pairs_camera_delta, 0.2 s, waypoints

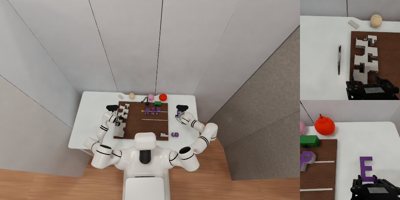R 275 154 1488, 3 6 100, 100 6 -3, 36. L -287 169 1434, -2 14 99, 100 -3 3, 61. Camera 1452, 1 -48 -88

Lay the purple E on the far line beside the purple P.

R: position x=-34 y=-5 z=+8 rotation rx=+0.0 ry=-0.5 rz=-0.2 grip=-11 | L: position x=+0 y=+0 z=+0 rotation rx=+0.0 ry=+0.0 rz=+0.1 grip=+1
